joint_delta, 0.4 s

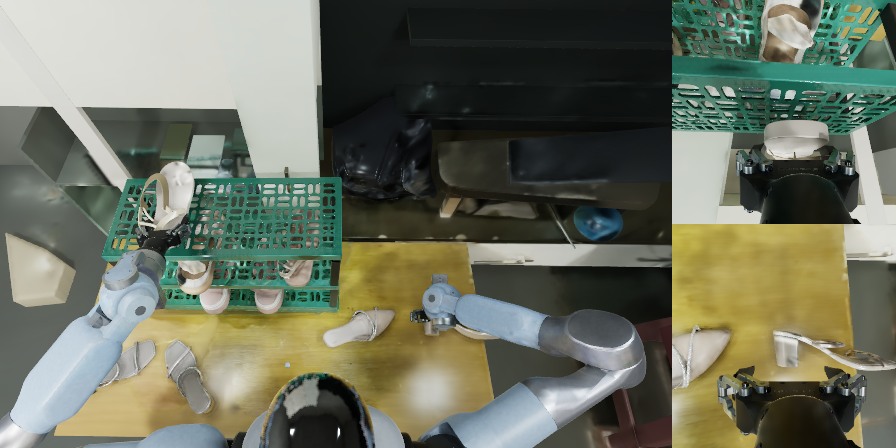R joints -125 -33 62 115 148 -20 52, 379 -326 127, 11 -15 -98, -8 -99 15, 102. L joints -8 5 20 -127 57 -31 48, 522 391 508, 87 10 -48, -12 99 0, 78. Camera 22 -17 1361, 49 0 -87, 1 -100 1

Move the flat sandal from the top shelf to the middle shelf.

R500500500500500500500501 L498499497500500502501459
